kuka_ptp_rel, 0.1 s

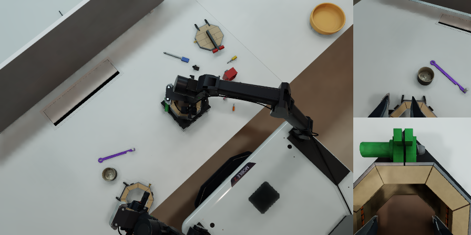R joints 35 127 123 -68 0 -8, 415 -22 114, 21 16 -96, 67 -75 2, 59. L joints 22 44 48 -32 0 -1, 274 414 245, 79 34 -50, 39 -92 0, 24. Camera 204 200 1200, 17 -13 -98, -69 -73 -2

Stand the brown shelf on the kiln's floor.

R: PTP_REL {A1 0.03, A2 0.10, A3 0.41, A4 -0.26, A5 0.02, A6 0.03}
R: GRIP(48.5)
L: PTP_REL {A1 -2.94, A2 0.86, A3 -0.88, A4 -1.10, A5 -2.19, A6 -1.52}
L: GRIP(24.3)
